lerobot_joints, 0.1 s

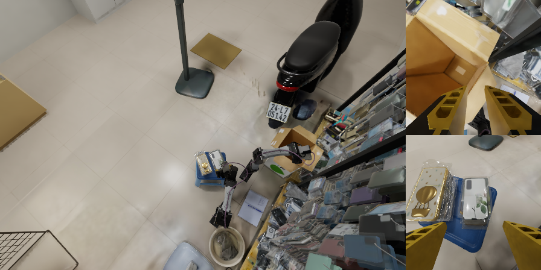R joints 110 72 53 -30 -28 -27, -187 55 192, -64 39 -67, 53 85 -1, 94. L joints 41 82 99 -78 5 8, 249 429 305, 41 25 -88, 52 -85 1, 28. Camera -58 -395 1801, -25 34 -91, 80 60 0
{"right_j1.pos": 110.3, "right_j2.pos": 71.6, "right_j3.pos": 53.1, "right_j4.pos": -30.2, "right_j5.pos": -27.7, "right_j6.pos": -26.9, "right_grip.pos": 99, "left_j1.pos": 41.1, "left_j2.pos": 82.5, "left_j3.pos": 98.9, "left_j4.pos": -77.8, "left_j5.pos": 4.8, "left_j6.pos": 8.1, "left_grip.pos": 29}

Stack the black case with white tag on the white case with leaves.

{"right_j1.pos": 109.5, "right_j2.pos": 63.7, "right_j3.pos": 48.3, "right_j4.pos": -31.0, "right_j5.pos": -21.7, "right_j6.pos": -20.3, "right_grip.pos": 99, "left_j1.pos": 41.1, "left_j2.pos": 82.5, "left_j3.pos": 98.9, "left_j4.pos": -77.8, "left_j5.pos": 4.8, "left_j6.pos": 8.1, "left_grip.pos": 30}
